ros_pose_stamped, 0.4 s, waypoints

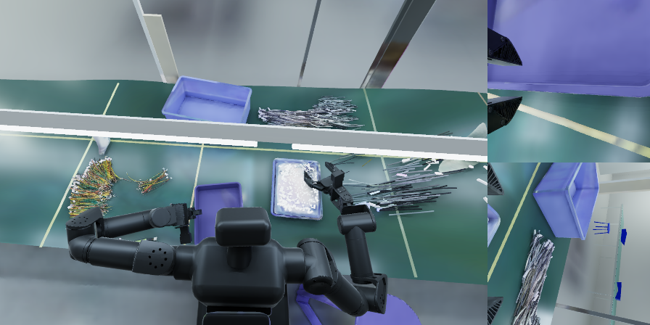R 490 -320 275, 86 41 -30, 44 -90 5, 108. L 292 255 80, 36 -8 -93, -16 98 -14, 39. Camera -110 -24 1345, 49 3 -87, 5 -100 -1
right_pose: {position: {x: 0.4901, y: -0.3199, z: 0.2748}, orientation: {x: -0.783, y: -0.197, z: -0.579, w: 0.115}}
right_gripper: {position: 0.1080}
left_pose: {position: {x: 0.2919, y: 0.2551, z: 0.0802}, orientation: {x: -0.089, y: 0.979, z: -0.055, w: 0.177}}
left_gripper: {position: 0.0394}

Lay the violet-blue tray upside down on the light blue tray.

right_pose: {position: {x: 0.4900, y: -0.3196, z: 0.2748}, orientation: {x: -0.783, y: -0.197, z: -0.579, w: 0.115}}
left_pose: {position: {x: 0.2924, y: 0.2549, z: 0.0511}, orientation: {x: -0.084, y: 0.980, z: -0.052, w: 0.175}}
left_gripper: {position: 0.0402}
